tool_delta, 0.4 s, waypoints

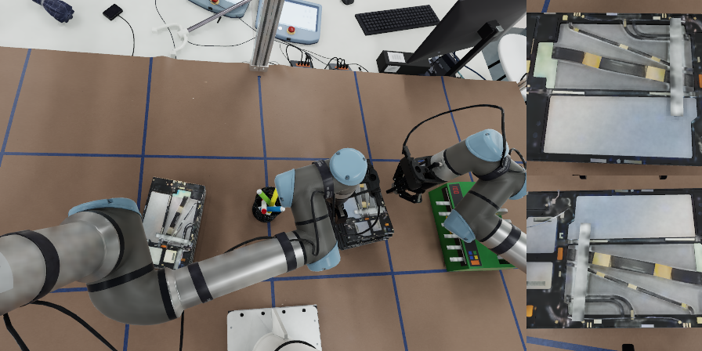R 542 847 318, -25 97 -5, -20 0 98, 0. L 353 864 279, 25 97 4, 19 -1 -98, 88. Camera 980, 16 92 37, 99 -17 0

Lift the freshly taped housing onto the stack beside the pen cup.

R506500516500500500500 L504500514500500500500
